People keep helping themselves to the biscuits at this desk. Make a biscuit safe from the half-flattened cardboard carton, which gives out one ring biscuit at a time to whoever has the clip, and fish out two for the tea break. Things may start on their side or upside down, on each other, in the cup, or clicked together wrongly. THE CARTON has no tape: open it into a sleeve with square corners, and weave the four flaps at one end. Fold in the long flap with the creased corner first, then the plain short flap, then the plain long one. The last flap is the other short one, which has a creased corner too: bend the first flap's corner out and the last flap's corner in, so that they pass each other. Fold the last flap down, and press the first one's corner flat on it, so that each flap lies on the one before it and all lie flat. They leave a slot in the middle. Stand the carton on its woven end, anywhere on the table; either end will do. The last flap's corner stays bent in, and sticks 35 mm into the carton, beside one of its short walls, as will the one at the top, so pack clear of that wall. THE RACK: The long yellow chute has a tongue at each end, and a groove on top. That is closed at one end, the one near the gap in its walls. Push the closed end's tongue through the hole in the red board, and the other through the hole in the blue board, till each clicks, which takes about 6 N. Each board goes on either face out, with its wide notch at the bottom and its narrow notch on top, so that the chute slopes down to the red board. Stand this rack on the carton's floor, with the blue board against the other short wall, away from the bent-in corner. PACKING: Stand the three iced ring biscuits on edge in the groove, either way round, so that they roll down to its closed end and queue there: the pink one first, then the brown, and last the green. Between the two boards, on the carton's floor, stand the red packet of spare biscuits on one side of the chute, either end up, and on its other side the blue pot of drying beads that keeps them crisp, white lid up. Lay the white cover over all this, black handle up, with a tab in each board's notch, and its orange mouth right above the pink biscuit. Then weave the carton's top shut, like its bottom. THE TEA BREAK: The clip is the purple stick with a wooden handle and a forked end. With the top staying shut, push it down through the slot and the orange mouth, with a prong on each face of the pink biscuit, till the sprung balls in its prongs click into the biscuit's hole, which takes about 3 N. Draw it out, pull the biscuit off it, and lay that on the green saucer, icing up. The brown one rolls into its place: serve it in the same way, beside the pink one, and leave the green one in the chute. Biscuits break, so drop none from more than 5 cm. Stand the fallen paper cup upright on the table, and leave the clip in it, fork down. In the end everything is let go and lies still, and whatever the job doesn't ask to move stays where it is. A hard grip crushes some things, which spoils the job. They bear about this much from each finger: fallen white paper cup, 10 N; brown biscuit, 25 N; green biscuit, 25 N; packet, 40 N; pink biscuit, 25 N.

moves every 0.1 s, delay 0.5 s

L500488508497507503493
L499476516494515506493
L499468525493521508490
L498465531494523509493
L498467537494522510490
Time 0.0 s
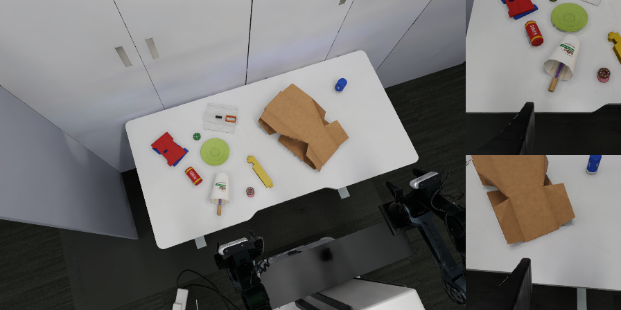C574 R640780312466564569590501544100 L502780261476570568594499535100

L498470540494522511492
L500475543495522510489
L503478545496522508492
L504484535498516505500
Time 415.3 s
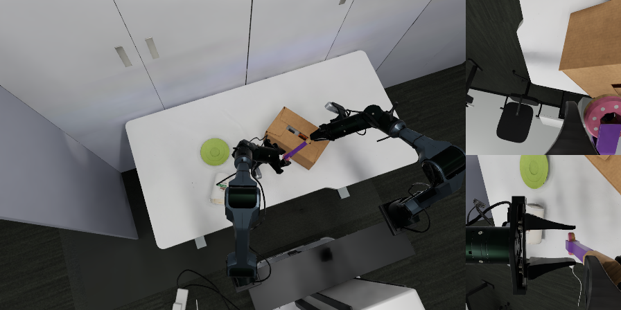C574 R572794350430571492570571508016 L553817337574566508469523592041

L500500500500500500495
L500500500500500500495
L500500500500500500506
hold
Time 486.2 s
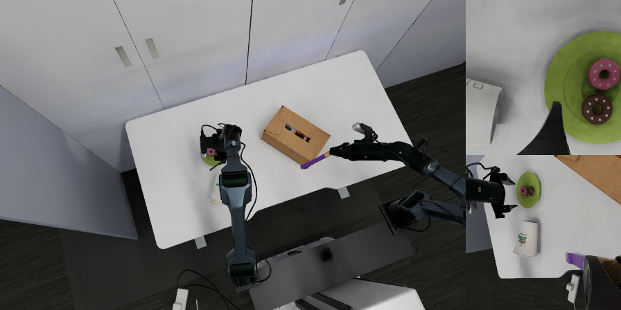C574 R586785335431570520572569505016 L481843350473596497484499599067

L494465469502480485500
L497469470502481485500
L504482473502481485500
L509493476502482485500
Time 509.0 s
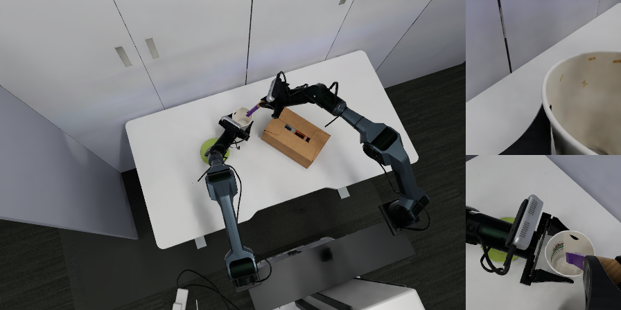C574 R526794384428568514525506597016 L513843391552525581584500446077

R498502498502497499490
hold
hold
R500498499
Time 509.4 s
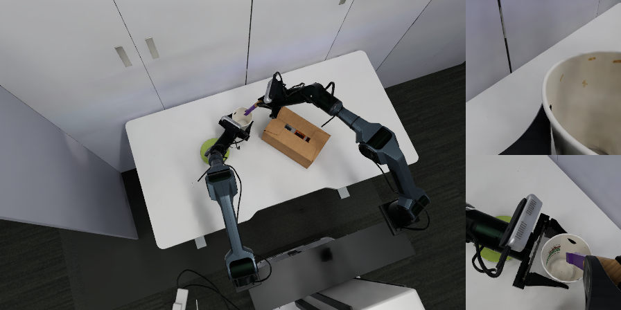C574 R523796386428568514520501598016 L513843391552525581584500446077

hold
hold
hold
hold
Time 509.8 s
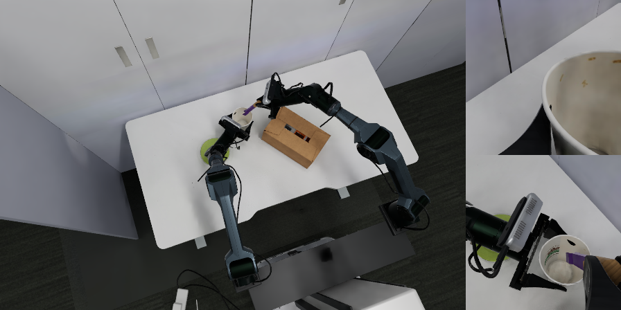C574 R523797386428568514519500598016 L513843391552525581584500446077

hold
hold
R496514501
R493528501
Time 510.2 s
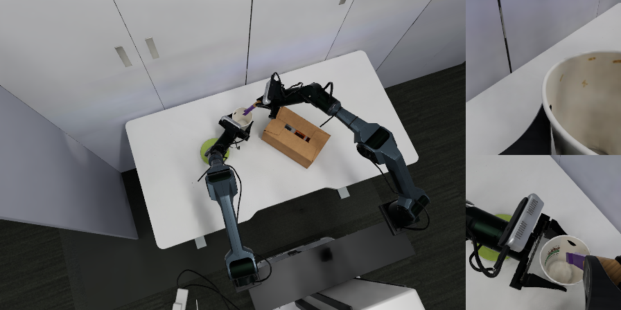C574 R523797385428568514518499598016 L513843391552525581584500446077

R491538502
R490542502
R491540502
R492537502
R494523502
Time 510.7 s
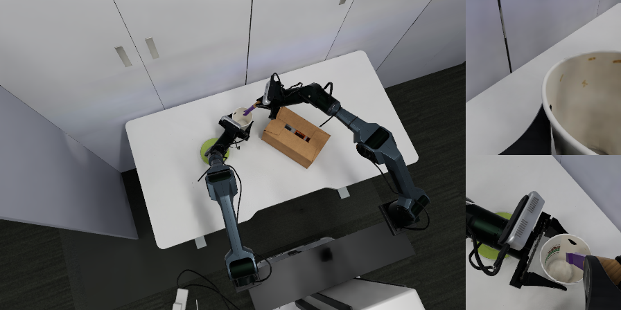C574 R522800385428569513517498599016 L512843391552525581584500446077

R495518502
R495516502
R496511503
R496511503
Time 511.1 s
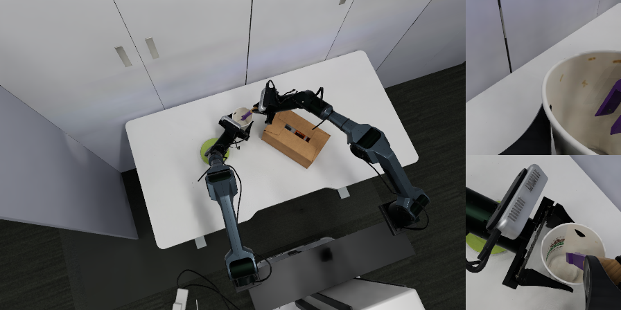C574 R520812385429569513516498599016 L512843391552525581584500446077

R496510503
R495509503
R496505503
R496504503
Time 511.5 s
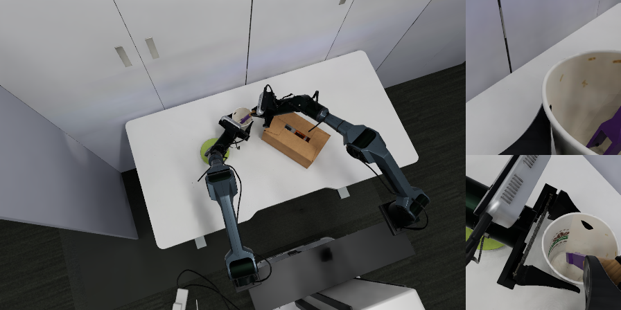C574 R519821385429569512516499599016 L512843391552525581584500446077

R497503503
R497505503
R497506503
R497507503
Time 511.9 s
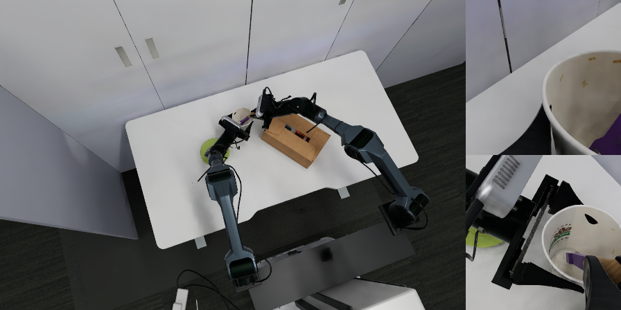C574 R519825385429569512516499599016 L512843391552525581584500446077

R497504502
R497500502
R497497502
R498497502500502501523
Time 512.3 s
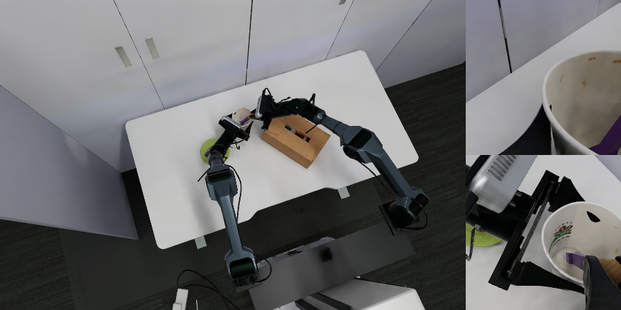C574 R519827385429569512516499599016 L512843391552525581584500446077

R498497502500502501523
R498498502500502501518
R499499502
hold
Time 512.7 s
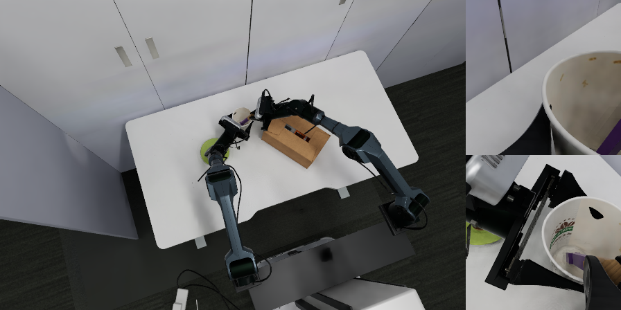C574 R518829385429569512516499599016 L512843391552525581584500446077

hold
hold
hold
hold
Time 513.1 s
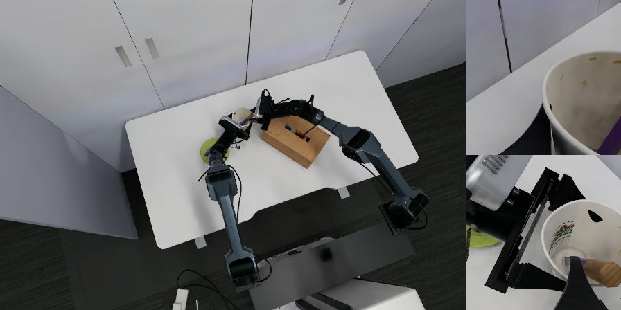C574 R518828386428569513516498599037 L512843391552525581584500446077

hold
hold
hold
hold
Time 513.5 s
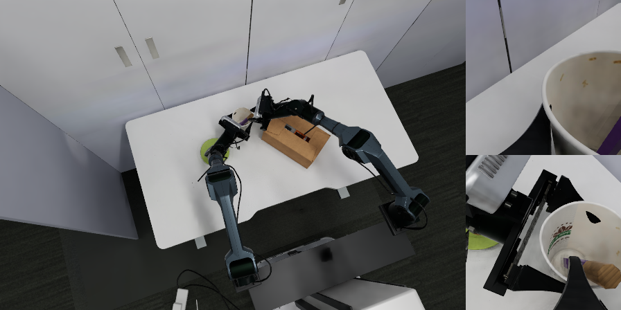C574 R518828386428568514517499598038 L512843391552525581584500446077

R509492500
R518484499
R523475498
R523466501
R522461502
R520459501
R514472500 L499500500500500500522
R509486498 L499500500500500500522
R506498497 L500500500500500500512
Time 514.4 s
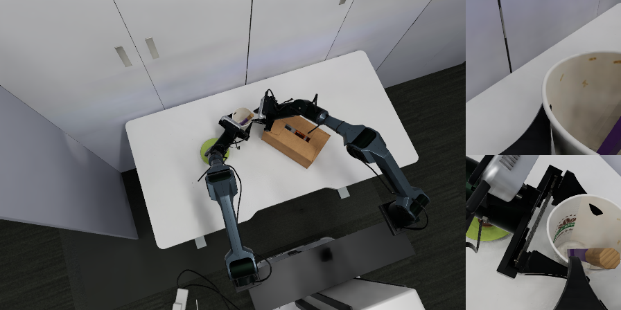C574 R523823384429569512516499599038 L512843391552525581584500446077

R505502497
R505501498
R504501498
R504500499
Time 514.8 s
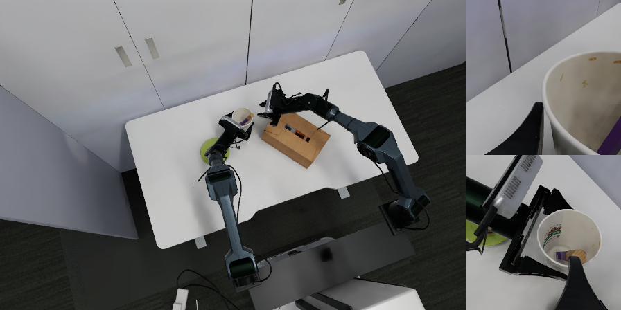C574 R526812385427567515518497598038 L512843391552525581584500446098

R503499500
R501498500
L491498490
L484496482
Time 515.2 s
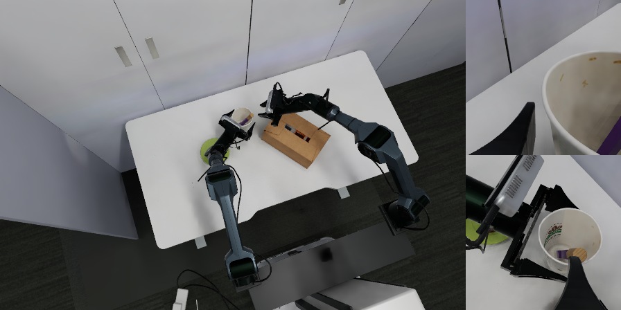C574 R527813384428568514518498598038 L512843391552525581584500446099

L481494478500500501500
L483494484
L489494486
L493495486
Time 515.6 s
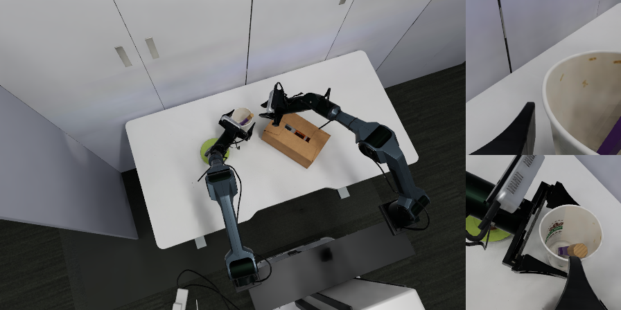C574 R528812384428568513517499598038 L513843391553525581584500446099

L496496486
L496496487
L496497489
L496497490
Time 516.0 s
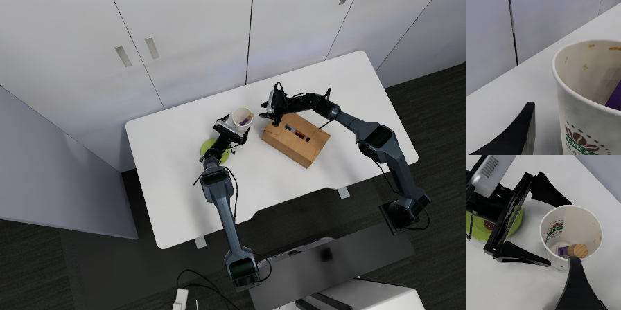C574 R528812384428568513517499598038 L507842385551525582585499447099

L496497490
L496497490
L497497492
L499498494
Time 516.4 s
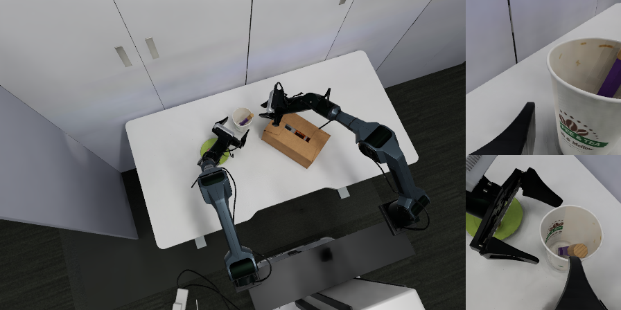C574 R528812384428568513517499598038 L505840382552525582585500447099

L500499496
L501500497
L501500498
L501500498
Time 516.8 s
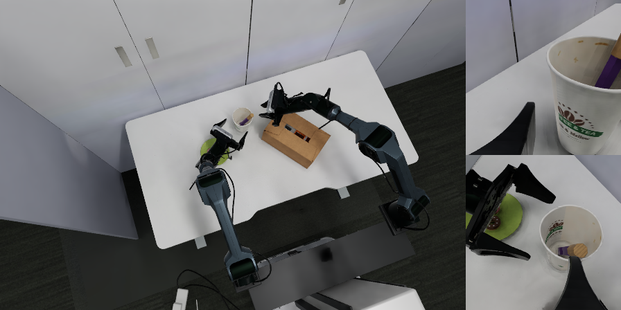C574 R528812384428568513517499598038 L504839379552525582585500447099

L501500498
hold
hold
hold
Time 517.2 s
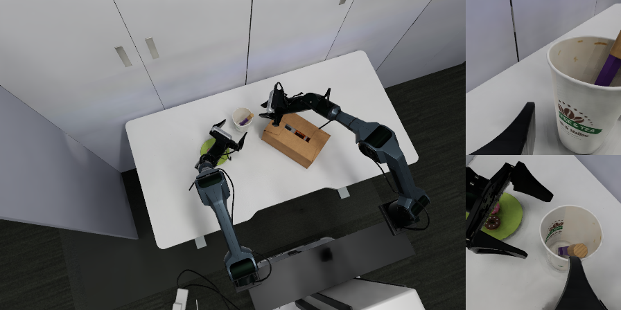C574 R528812384428568513517499598038 L503839378552525582585500447099

hold
hold
hold
hold
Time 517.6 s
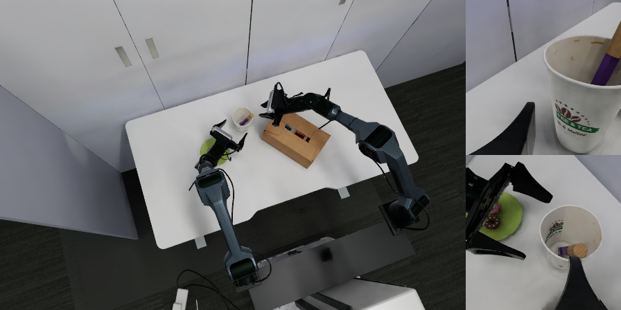C574 R528812384428568513517499599038 L504839378552525581584500446099

hold
hold
hold
hold
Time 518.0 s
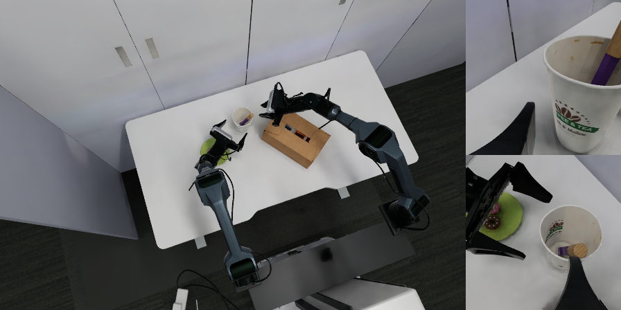C574 R528812384428568513517499599038 L504839378552525581584501446099

hold
hold
hold
hold
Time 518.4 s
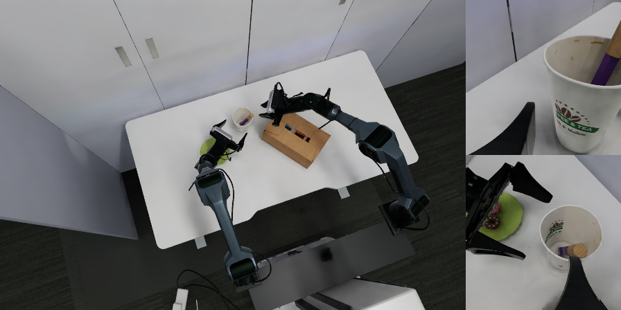C574 R528812384428568513517499599038 L504839378552525581584501446099

done
